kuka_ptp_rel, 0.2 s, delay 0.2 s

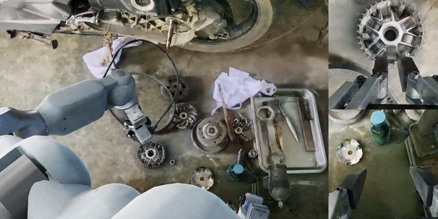R joints -18 45 -76 119 86 -12 57, 290 -54 175, 41 22 -88, 47 -88 0, 60. L joints 72 -47 -15 -82 31 -15 67, 247 304 53, -8 -37 -93, -98 22 0, 13. Camera 74 48 1208, 25 24 -94, 69 -73 0

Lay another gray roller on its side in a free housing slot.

R: GRIP(60.2)
L: PTP_REL {A1 -0.13, A2 -0.15, A3 0.24, A4 0.41, A5 0.17, A6 -0.18, A7 -0.26}
L: GRIP(0.0)
